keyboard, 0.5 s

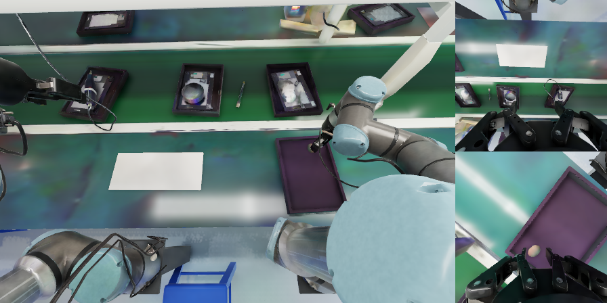R 339 686 334, 1 100 0, -76 0 -65, 50. L -380 353 293, -1 90 44, -100 0 -3, 87. Camera 753, -2 91 41, 100 2 0

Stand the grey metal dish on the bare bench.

R> r5 x22
